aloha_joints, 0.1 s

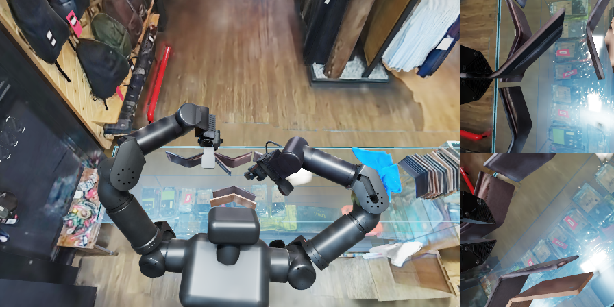R joints 47 -135 -73 -116 38 -59 29, 384 -60 142, 28 35 -90, -79 62 -1, 20. L joints 25 156 40 -96 22 -36 -59, 457 109 206, 26 1 -96, -9 100 -1, 5. Camera -107 -5 1174, 49 3 -87, 9 -100 2
[0.429, 2.723, 0.698, -1.679, 0.381, -0.634, -1.038, 0.05, 0.818, -2.355, -1.266, -2.029, 0.660, -1.032, 0.509, 0.20]

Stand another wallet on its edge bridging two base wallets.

[0.427, 2.746, 0.662, -1.669, 0.498, -0.541, -1.107, 0.00, 0.863, -2.379, -1.338, -2.019, 0.801, -1.105, 0.345, 0.20]
